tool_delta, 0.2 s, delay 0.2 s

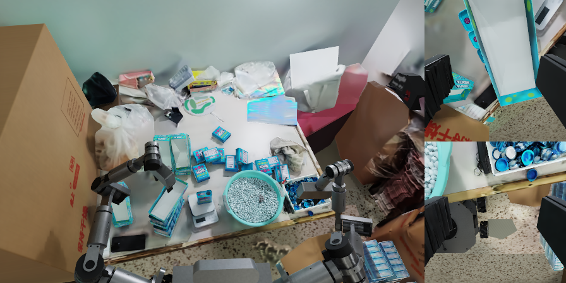R 469 1172 464, -1 100 -1, 100 1 2, 72. L -205 1065 503, 0 100 -1, 72 -1 -69, 72. Camera 1398, 1 82 57, 100 -1 0

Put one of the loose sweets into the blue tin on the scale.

R500500500500500500499 L506504494501500499500
